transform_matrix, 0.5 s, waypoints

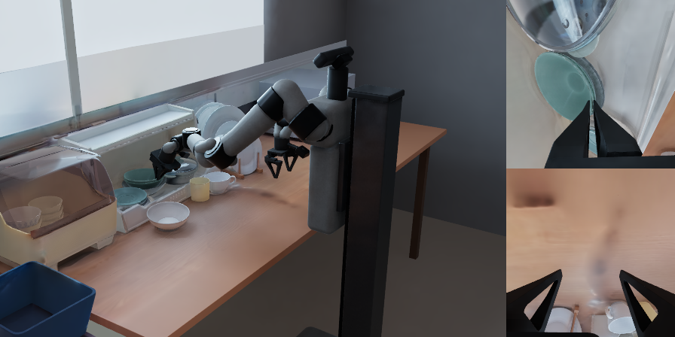R 337 -184 96, -5 0 -100, 0 100 0, 89. L 689 104 86, 48 1 -88, -88 0 -48, 5. Base. Camera -786 1539 858, 55 -76 -34, -81 -59 0
right matrix: -0.999 -0.004 -0.045 0.337 -0.004 1.000 0.004 -0.184 0.045 0.004 -0.999 0.096; gripper: 0.089
left matrix: 0.002 -0.879 0.476 0.689 -1.000 0.003 0.010 0.104 -0.010 -0.476 -0.879 0.086; gripper: 0.005
base: 0.000 0.000 0.000

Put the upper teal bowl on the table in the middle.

left matrix: 0.007 -0.837 0.548 0.681 -1.000 -0.009 -0.002 0.105 0.006 -0.548 -0.837 0.097; gripper: 0.000
base: -0.001 0.000 0.000
